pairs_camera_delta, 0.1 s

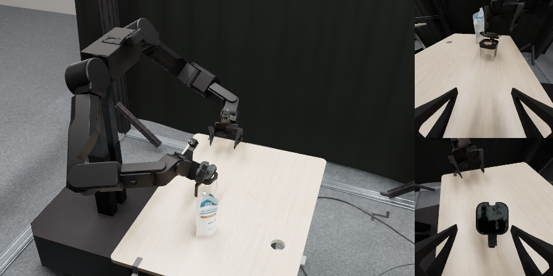R -40 114 1759, 48 14 87, 80 34 -50, 99. L 65 27 1978, -21 79 -57, -98 -13 18, 98. Camera 1214, 0 -83 -56

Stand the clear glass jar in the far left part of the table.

R: position x=+13 y=+12 z=+1 rotation rx=-1.6 ry=-0.6 rz=+1.0 grip=+1 | L: position x=+4 y=-21 z=+20 rotation rx=-0.4 ry=-4.0 rz=-2.7 grip=+1
